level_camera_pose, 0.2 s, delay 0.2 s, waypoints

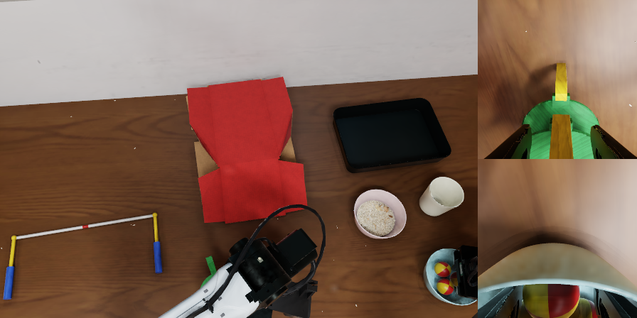R 471 870 160, 0 100 0, -15 0 -99, 47. L 20 765 109, -1 100 1, -15 1 -99, 38. Camera 896, -1 88 47, 100 1 0
R618718290500600500485500401047 L505691277499600501485501401038

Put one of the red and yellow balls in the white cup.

R617718290499600500486500401044 L505691277500600501485501401033
